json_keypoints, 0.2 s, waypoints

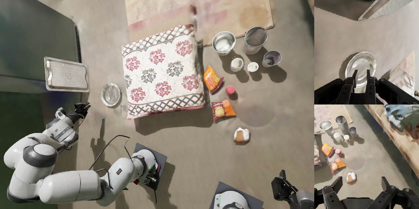R 349 -333 334, 46 -1 -89, 2 -100 2, 88. L 204 805 13, 62 2 -79, 78 11 62, 23. Camera 491 -58 961, -11 35 -93, 29 -88 -36
{"right": {"points": [294.2, -331.4, 440.7, 348.2, -278.5, 332.8, 350.1, -386.8, 335.1]}, "left": {"points": [130.0, 802.5, 107.6, 221.0, 807.2, 26.6, 187.4, 802.6, 0.1]}}

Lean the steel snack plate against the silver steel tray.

{"left": {"points": [106.3, 801.1, 61.6, 210.1, 791.6, -1.8, 181.1, 793.4, -34.4]}}
